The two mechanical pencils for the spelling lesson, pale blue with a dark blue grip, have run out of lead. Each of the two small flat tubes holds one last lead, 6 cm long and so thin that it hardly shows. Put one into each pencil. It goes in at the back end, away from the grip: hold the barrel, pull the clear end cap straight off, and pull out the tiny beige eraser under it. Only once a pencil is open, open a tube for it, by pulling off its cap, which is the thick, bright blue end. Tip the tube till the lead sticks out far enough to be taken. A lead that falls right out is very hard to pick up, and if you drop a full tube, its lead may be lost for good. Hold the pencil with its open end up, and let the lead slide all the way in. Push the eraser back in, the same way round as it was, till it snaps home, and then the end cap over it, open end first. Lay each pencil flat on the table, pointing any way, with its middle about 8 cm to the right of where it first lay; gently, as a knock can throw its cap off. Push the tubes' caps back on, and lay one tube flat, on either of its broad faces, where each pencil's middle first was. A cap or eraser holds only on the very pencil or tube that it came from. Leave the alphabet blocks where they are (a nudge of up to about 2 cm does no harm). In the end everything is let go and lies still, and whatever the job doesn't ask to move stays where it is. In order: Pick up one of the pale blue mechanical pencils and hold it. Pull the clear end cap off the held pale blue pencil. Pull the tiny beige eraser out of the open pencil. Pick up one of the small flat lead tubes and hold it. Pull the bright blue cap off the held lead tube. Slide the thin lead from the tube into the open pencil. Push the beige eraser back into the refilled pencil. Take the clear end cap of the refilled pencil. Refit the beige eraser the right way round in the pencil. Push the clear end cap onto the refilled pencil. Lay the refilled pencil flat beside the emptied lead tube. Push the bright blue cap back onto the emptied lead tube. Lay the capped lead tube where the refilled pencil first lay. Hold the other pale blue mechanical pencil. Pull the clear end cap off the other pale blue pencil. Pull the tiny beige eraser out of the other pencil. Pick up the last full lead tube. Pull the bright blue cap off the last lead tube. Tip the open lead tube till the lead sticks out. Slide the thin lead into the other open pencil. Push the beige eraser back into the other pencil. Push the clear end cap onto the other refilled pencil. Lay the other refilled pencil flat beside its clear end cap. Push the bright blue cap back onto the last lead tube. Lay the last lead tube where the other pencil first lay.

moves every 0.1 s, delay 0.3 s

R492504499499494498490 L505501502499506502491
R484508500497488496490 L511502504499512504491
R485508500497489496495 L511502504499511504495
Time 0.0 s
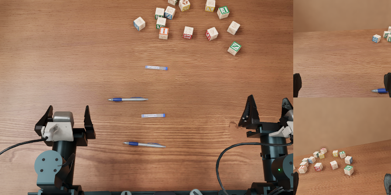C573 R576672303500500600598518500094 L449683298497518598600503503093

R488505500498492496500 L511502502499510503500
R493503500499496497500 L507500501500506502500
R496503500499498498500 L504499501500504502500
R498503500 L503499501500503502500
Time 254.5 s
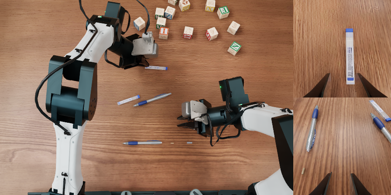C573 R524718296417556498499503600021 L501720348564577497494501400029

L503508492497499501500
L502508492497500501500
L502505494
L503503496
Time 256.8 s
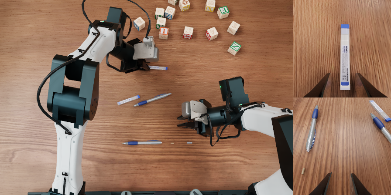C573 R524718296417556498499503600021 L501724347564577496495499400029

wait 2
L500500500
L500499500
L500499500500500500495
L500499500500500500495
L500499500500500500495
L500499500500500500495
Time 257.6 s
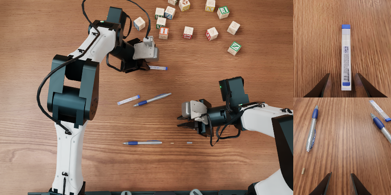C573 R524718296417556498499503600021 L502724347564577496495500400028

L500499500500500500495
L500499500500500500495
L500499501500500500495
L500499501500500500495
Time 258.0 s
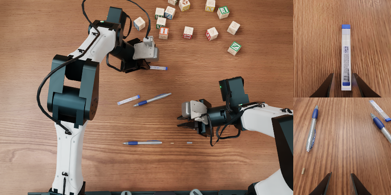C573 R524718296417556498499503600021 L501724347564577496495500400022

L500499501501500500495
L500499502501500500495
L500499500500500500495
L500499500500500500495
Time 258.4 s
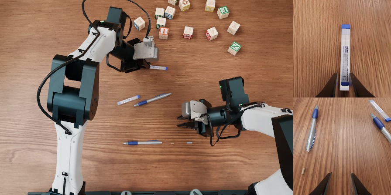C573 R524718296417556498499503600021 L501724347564577496495500400015

L500499501501500500495
L500499501501500500495
L500499500500500500495
L500499500500500500508
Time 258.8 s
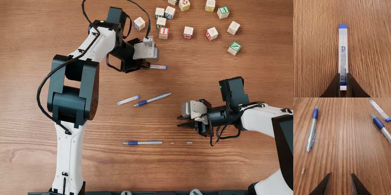C573 R524718296417556498499503600021 L501724347564577496495500400010

hold
hold
hold
R500500501 L500495499
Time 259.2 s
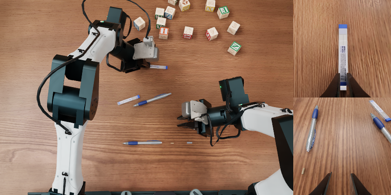C573 R524718296417556498499503600021 L501724347564577496495500400010

L500491498
R495501502 L498483489
R490502503 L497474479502499500500
R484504502 L495472467502498499500
R480507499497501499500 L496472464504497499500
R480511497495502499500 L496477463503497499500
R484515494493502498500 L495485460502497499500
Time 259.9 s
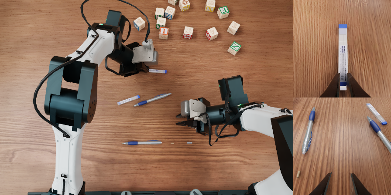C573 R523717297417555499499500600021 L501724343563577494495497400010

R487517492492502497500 L495491459
R487516493493502497500 L494493457
R491514494494501497500 L496493470501498499500
R495514494494501497500 L496493471
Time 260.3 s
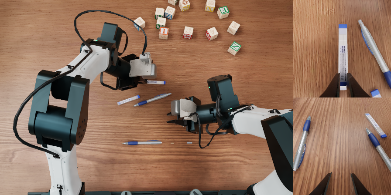C573 R515717299416554501499497600021 L499718328564577498497500400010

R495513496495501497500 L496495467502497500500
R494513496496500498500 L494496459
R495512496496500498500 L496495470
R497511497497500498500 L496498474501498501500
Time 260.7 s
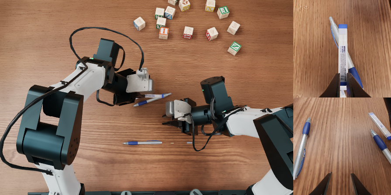C573 R512719298416555500499499600021 L497718316564577499499500400010

R497509497497500498500 L497502476
R497509497 L496504474501498502500
R497509498 L496503478501498502500
R498509498 L498500486
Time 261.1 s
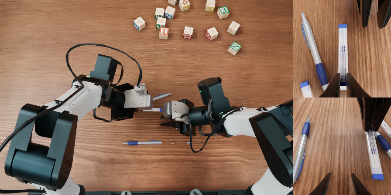C573 R511720297417555499499501600021 L496718305563578500500500400010

R499507499 L500503488500499501500
R499507501 L501505488
R500507500 L500506490501500501500
R500506500 L499505493
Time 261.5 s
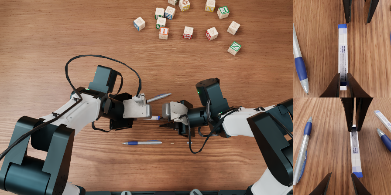C573 R511721296417555498499502600021 L495719300560580501502500400010

R499502500 L499504495
L499504496
R498499501 L499505497500500500500
L500504497
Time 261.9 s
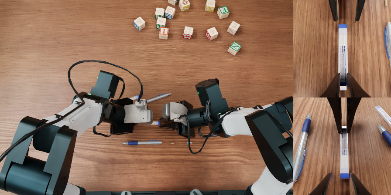C573 R511722296417556498500503600021 L495722297559581500502499400010

L500504497
R499499502 L500505497
L499505497
L499504496
